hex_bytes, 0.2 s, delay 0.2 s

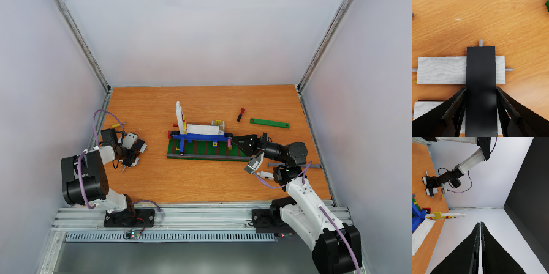R 100 614 361, -96 -18 22, 16 -98 -11, 0. L -354 927 477, 15 86 48, 94 3 -35, 46. Camera 944, 0 85 52, 100 0 0

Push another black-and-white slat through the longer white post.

7A87E88C178D7987958EB81D82B76D7D47C57E89F3
